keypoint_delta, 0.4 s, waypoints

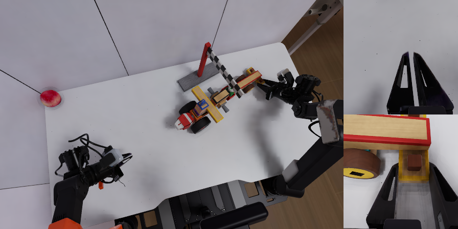R 408 794 380, -55 49 67, 81 13 56, 31. L -157 708 45, 64 64 43, 57 -2 -82, 6. Camera 823, 0 96 28, 100 0 0

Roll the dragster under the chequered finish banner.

R539503526526507516476499481 L500500500497500504503500496
